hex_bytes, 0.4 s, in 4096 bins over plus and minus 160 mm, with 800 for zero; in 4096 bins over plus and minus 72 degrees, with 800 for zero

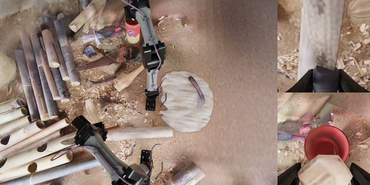R -35 648 693, -17 76 63, 97 1 26, 60. L -214 792 -26, 0 100 1, -27 0 96, 29. Camera 940, 0 96 26, 100 0 0

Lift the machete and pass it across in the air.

8058008057F97FB800A377E2AB77CA7FD80386EFFF
